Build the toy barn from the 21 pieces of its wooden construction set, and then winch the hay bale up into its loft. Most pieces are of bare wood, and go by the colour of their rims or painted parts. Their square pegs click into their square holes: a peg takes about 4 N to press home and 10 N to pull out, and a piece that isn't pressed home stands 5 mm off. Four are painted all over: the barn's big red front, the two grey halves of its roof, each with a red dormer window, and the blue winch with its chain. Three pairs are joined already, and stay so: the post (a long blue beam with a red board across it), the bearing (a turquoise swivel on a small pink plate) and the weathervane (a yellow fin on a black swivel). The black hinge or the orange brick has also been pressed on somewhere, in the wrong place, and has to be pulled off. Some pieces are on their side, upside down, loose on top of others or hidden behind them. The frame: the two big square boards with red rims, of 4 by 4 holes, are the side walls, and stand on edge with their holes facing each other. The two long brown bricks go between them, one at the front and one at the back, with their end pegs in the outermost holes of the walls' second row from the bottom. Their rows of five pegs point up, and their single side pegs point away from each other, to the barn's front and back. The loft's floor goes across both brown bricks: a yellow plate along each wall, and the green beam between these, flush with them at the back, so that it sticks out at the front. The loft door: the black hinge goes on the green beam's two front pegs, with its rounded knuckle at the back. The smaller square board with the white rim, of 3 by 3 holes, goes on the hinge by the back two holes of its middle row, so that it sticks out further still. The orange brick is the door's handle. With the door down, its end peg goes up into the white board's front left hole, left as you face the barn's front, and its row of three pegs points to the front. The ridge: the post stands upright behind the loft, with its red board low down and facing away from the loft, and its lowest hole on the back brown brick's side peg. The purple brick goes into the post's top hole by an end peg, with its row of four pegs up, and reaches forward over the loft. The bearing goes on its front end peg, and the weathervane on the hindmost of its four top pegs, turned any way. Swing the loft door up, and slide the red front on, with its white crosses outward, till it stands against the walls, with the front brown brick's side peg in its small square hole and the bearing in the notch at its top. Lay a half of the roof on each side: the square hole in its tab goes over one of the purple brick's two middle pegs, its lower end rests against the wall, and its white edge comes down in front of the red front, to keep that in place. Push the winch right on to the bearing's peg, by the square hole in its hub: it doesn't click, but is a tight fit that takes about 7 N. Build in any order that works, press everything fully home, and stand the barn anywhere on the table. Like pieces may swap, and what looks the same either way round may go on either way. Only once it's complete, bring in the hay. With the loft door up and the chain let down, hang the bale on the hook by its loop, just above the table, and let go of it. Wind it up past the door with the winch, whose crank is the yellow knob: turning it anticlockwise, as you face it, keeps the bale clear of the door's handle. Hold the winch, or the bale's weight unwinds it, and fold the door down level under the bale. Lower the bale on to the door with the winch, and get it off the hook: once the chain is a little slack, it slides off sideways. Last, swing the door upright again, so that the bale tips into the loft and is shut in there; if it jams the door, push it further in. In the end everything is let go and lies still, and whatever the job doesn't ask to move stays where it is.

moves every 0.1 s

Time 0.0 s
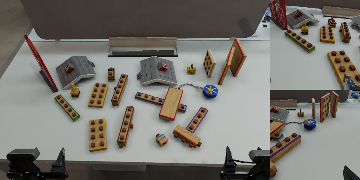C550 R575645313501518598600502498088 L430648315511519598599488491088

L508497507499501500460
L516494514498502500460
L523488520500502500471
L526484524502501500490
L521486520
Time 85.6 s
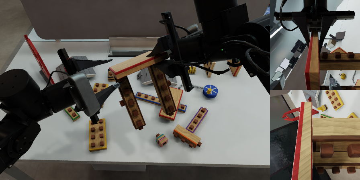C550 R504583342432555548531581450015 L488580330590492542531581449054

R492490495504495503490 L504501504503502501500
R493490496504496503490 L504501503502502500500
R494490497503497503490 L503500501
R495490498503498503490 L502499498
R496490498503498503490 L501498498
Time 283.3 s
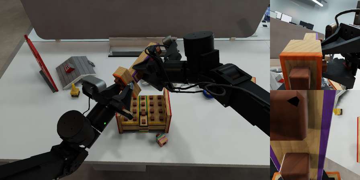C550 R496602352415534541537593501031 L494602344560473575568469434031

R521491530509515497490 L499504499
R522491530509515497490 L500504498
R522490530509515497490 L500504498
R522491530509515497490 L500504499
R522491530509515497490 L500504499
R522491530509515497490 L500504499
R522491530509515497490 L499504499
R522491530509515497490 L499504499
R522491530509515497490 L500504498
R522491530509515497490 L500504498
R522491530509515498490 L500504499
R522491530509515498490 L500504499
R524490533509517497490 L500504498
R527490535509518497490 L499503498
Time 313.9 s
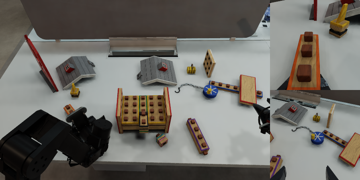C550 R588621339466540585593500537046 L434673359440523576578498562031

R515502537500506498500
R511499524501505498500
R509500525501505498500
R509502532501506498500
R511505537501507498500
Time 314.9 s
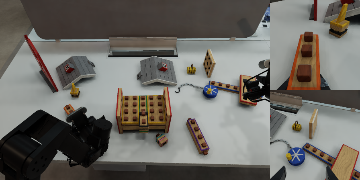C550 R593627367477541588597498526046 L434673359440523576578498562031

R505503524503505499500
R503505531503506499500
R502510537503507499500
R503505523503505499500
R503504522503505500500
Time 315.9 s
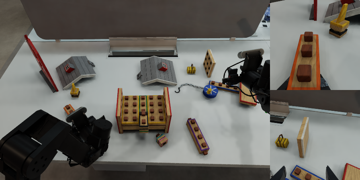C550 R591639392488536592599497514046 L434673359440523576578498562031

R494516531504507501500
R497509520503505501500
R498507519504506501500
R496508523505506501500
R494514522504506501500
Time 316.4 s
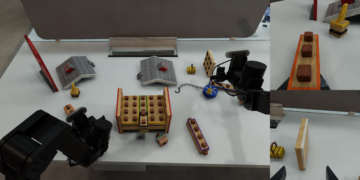C550 R587647403493533594600499508046 L434673359440523576578498562031

R494511518504505501500
R498504516504505501500
R500502513504504501500
R500502510503504500500
R500501508503504500500
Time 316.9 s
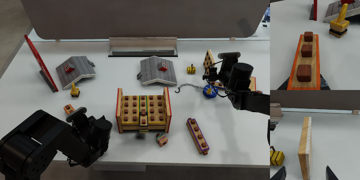C550 R584653409495530595600500505046 L434673359440523576578498562031

R500499507503503500500
R501499507503503500500
R502500507502503500500
R501500507502503500500
R501499505502503500500
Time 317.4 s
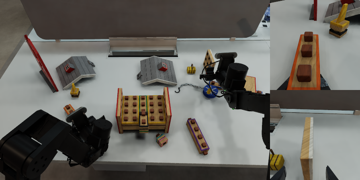C550 R582655412496529596600501504046 L434673359440523576578498562031

R503498503502503500500
R504496502
R504495501
R504495501
R504495501
R504495501
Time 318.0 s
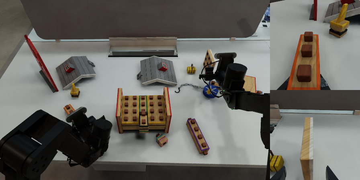C550 R583655412497528596600501502046 L434673359440523576578498562031

R503496501
R501497500
R501498500
hold
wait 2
R500501510
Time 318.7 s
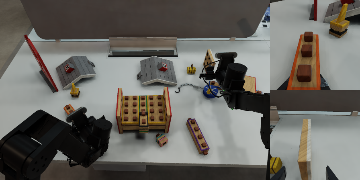C550 R583654413499527596600501501046 L434673359440523576578498562031

R499503519
R498507519
R498511510497499500500
R498509508
R498507510
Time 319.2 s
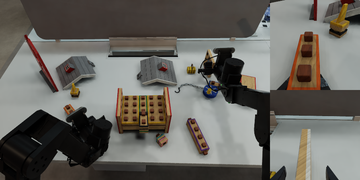C550 R583654420499526597600500501046 L434673359440523576578498562031

R498507510
R498508508
R497507507
R497507507
R497507507
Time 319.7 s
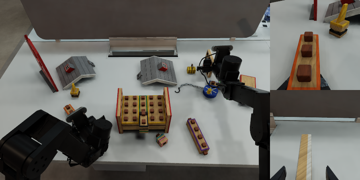C550 R583655425498526597600500501046 L434673359440523576578498562031

R498507505
R499506502
R499506500
R499505500
R499505500
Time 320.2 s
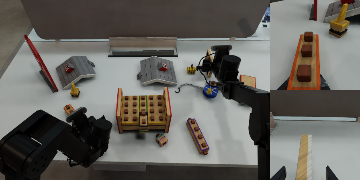C550 R583656425498527596600501502046 L434673359440523576578498562031

R499504500
R499502500
hold
hold
R500500500500499500460
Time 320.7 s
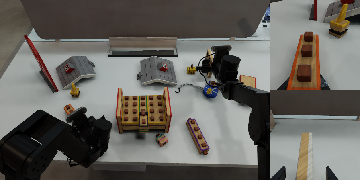C550 R583656425498528596600501502039 L434673359440523576578498562031

R500500500500499500460
R500500500500500500469
R500500500500500500486
R501500500500500500486
R500500500500500500486
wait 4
R497491497 L501488501
R494482494499499500490 L503475502500501500490
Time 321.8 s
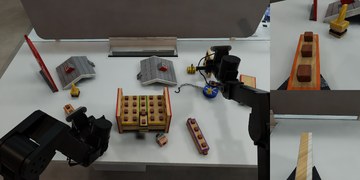C550 R582656425498529596600501502015 L434671359440524576578498562031

R480470489497496500490 L507460503500503499490
R468458487499493499490 L510453503499506498490
R462461486500491499490 L513459500498509497490
R464472485499491499490 L516468499498511497490
R468481484498491498490 L517473498498511497490
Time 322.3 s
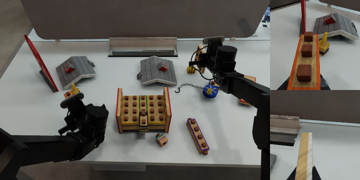C550 R568643419487533594599501513015 L440652359451527583585493553031

R481486489499495499490 L511484498498507499490
R480483488500495499490 L512488498499508498490
R475481484499493499490 L516488497499511497490
R469478481499491498490 L519483497500513496490
R477482487501494499490 L513489498500509498490
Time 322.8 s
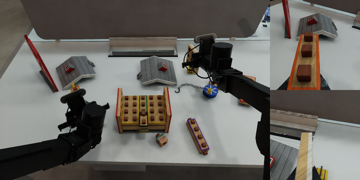C550 R556637413478536591597499524015 L447645358466530589592489539031

R479485486500494499490 L512492496499509498490
R477485481499493499490 L516490494499511498490
R473479478500492499490 L520485493500513497490
R479482485501494499490 L513490496500508498490
R479485483500493499490 L512491495500508498490
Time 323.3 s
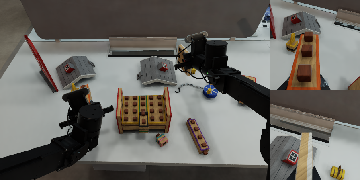C550 R545632405469538587594499534015 L454641355481532593596486525031

R477487478499493499490 L516489492500511498490
R475482474499492499490 L519485491501513497490
R480484483501493499490 L514490494501509498490
R482487481500493499490 L513491493501509498490
R481489476499493499490 L515489490501511498490
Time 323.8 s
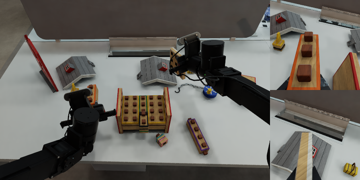C550 R536628396462542582590498543015 L460637351497532595598482509031

R477484471499492499490 L519484489501514497490
R480486480501493500490 L513490493501509498490
R483489479500493499490 L512491491501509499490
R483490474499493499490 L515489487501511498490
R480486469500492499490 L519484485502514497490
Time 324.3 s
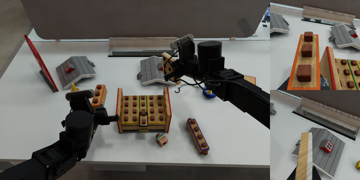C550 R527623385454544577585498553015 L467632346514531594597478492031

R483487479501493500490 L512490491502509498490
R486490478500493499490 L511491490502509499490
R485492472499492499490 L514488486502511498490
R481488466499491499490 L517484483503514497490
R485490476500493500490 L512490489502510498490
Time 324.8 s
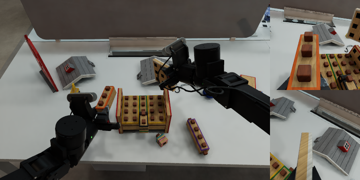C550 R519619373445546570578497563015 L473627340531528591594475476031

R488493476500494500490 L511491488502509499490
R488494470499493499490 L513489484502511499490
R484490464499491499490 L516485480503514498490
R488492476500493500490 L511490487502510499490
R490495476500493499490 L510491487503509499490
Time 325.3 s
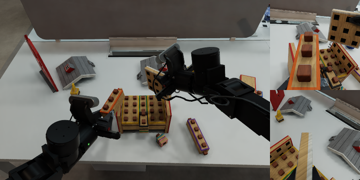C550 R513616360439548563571498570015 L478623333545525586588474461031

R491497471499492499490 L511491484503510498490
R490494468499492499490 L512488483503511498490
R490494473500493500490 L511489486503510498490
R493497479500494500490 L511491492503508499490
R495498483500495500490 L512492496502507499490
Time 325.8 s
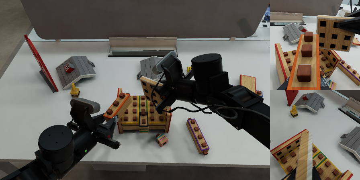C550 R509615349434549556564498577015 L482620327556522580582474449031

R496497485500496500490 L512491498502506499490
R496497487500496500490 L510489499503505498490
R496498488500497500490 L508490500503504498490
R497498489500497500490 L508489500503504498490
R497498490 L509488500504504498490
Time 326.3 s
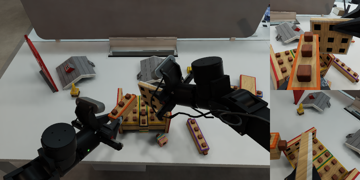C550 R508614344432550553561498579015 L485620326561522576579474444031

R497498491500497500490 L509488500504504498490
R497498492 L507489500503503498490
R498498494 L505489500503503498490
R499497496 L503491500503502498490
R499498497 L503491500502501498490
